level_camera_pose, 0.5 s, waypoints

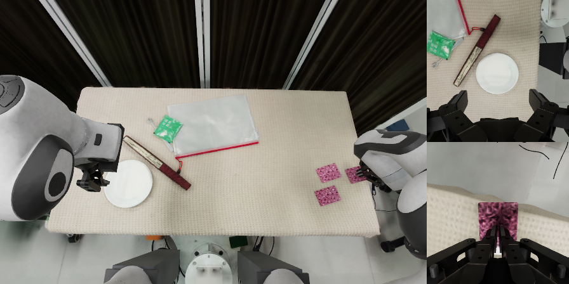R 574 849 205, -1 100 1, 24 1 -97, 4. L -254 557 155, -1 100 3, -4 3 -100, 85. Camera 874, 1 93 36, 100 -1 0
R643712301499600501524501403004 L437639289499600503496503400085

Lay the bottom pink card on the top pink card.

R623710303500600500528500404070
